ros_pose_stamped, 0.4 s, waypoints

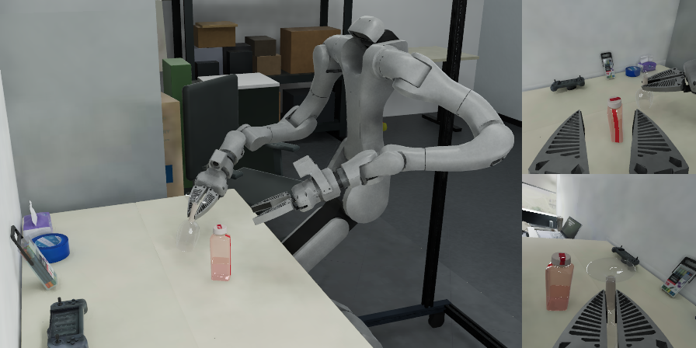R 574 37 157, 61 70 -38, 79 -55 27, 15. L 433 214 208, 89 -22 -39, -28 -96 -8, 90. Camera 947 1693 898, -31 -89 -34, -94 33 0
right_pose: {position: {x: 0.5743, y: 0.0372, z: 0.1570}, orientation: {x: -0.697, y: -0.450, z: -0.537, w: 0.153}}
right_gripper: {position: 0.0151}
left_pose: {position: {x: 0.4333, y: 0.2139, z: 0.2078}, orientation: {x: 0.822, y: -0.138, z: 0.551, w: 0.044}}
left_gripper: {position: 0.0897}

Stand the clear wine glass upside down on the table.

right_pose: {position: {x: 0.5793, y: 0.0600, z: 0.1366}, orientation: {x: -0.736, y: -0.346, z: -0.528, w: 0.244}}
right_gripper: {position: 0.0000}
left_pose: {position: {x: 0.4612, y: 0.1975, z: 0.1937}, orientation: {x: 0.818, y: -0.140, z: 0.551, w: 0.090}}
left_gripper: {position: 0.0822}
